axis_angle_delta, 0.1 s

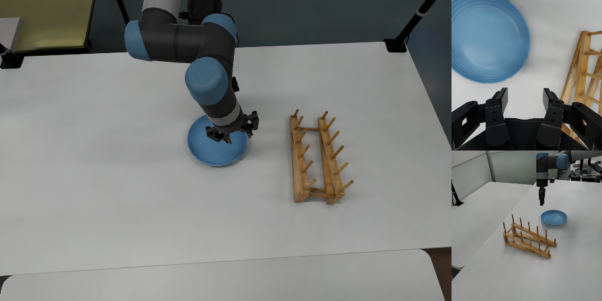R 712 126 174, -10 26 -96, -20 94 27, 48. Camera 1078 87 864, -42 0 -91, 0 100 1

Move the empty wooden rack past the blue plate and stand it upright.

position: 0.3 6.5 3.0; rotation: -0.76 -0.17 -0.63 9.4; gripper: 5.0
